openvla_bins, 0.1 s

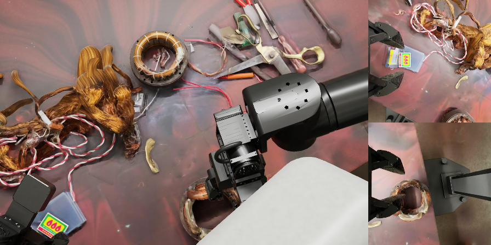R 97 131 1066, 7 43 90, -96 28 -6, 51. L -256 192 1052, 13 -2 99, 85 52 -10, 57. Camera 1154, 0 -20 -98

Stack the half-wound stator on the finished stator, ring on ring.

129 133 138 128 128 128 145 128 128 128 128 128 128 160
